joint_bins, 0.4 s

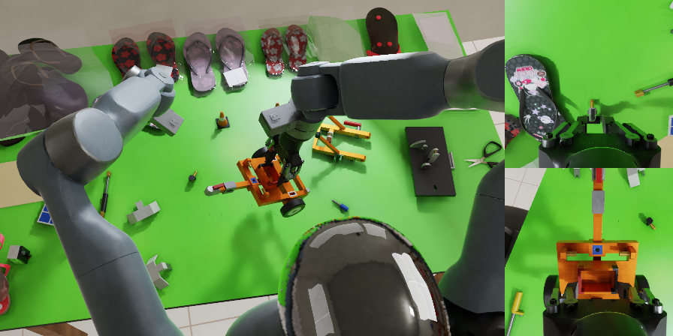R joints -117 -69 69 97 67 -17 -42, 440 -34 169, -7 24 -97, 97 26 0, 54. L joints 133 75 -57 -65 -20 8 48, 659 305 88, 27 37 -89, -80 59 0, 22. Camera -38 104 1206, 43 -8 -90, -18 -98 0

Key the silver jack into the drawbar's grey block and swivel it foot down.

128 128 128 128 128 128 128 33 146 124 119 144 140 124 127 52
